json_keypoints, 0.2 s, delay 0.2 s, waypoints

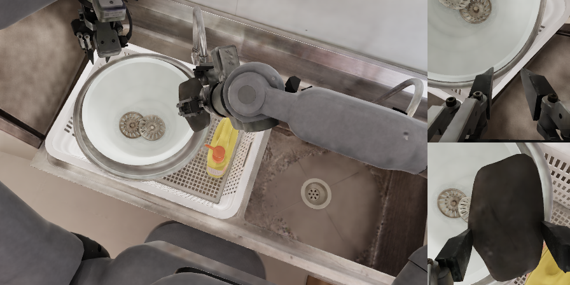R 403 174 394, 16 43 -89, 65 -72 -23, 69. L 399 399 480, -21 21 -95, -66 69 30, 29. Camera 134 51 1078, 28 6 -96, 34 -94 3
{"right": {"points": [383.7, 122.5, 500.0, 374.3, 206.7, 404.1, 432.4, 142.2, 383.3]}, "left": {"points": [424.5, 373.4, 594.5, 383.2, 415.9, 487.3, 415.7, 381.9, 472.6]}}

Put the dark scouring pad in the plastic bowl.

{"right": {"points": [370.4, 176.5, 496.5, 373.5, 247.1, 396.5, 405.0, 212.7, 384.8]}, "left": {"points": [423.9, 373.4, 595.1, 383.2, 416.3, 487.7, 416.5, 382.0, 473.0]}}
